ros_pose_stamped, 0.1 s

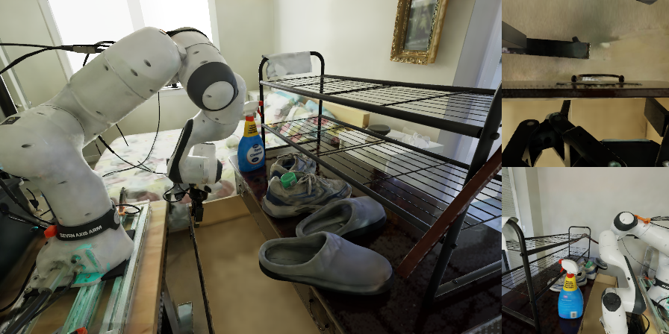R 212 313 -190, -28 -2 -96, -8 100 1, 81. Camera 279 -564 427, 19 89 -42, 97 -24 -7
pose: {position: {x: 0.2117, y: 0.3134, z: -0.1898}, orientation: {x: 0.038, y: -0.989, z: 0.002, w: 0.140}}
gripper: {position: 0.0812}

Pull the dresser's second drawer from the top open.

pose: {position: {x: 0.2322, y: 0.3053, z: -0.1455}, orientation: {x: 0.037, y: -0.990, z: 0.007, w: 0.137}}
gripper: {position: 0.0816}
